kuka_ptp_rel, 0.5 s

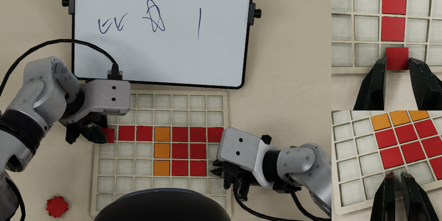R joints -25 -66 37 -13 34 24 39, 253 -102 14, 22 68 -70, 95 -30 1, 8. L joints -72 33 -61 39 -10 23 -76, 319 81 21, -14 -38 -91, -99 3 14, 24. Camera -4 7 864, 39 -3 -92, -4 -100 2

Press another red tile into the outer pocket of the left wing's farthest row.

R: GRIP(8.1)
L: PTP_REL {A1 -0.24, A2 -0.33, A3 -0.27, A4 0.84, A5 -0.14, A6 -0.46, A7 0.07}
L: GRIP(12.7)
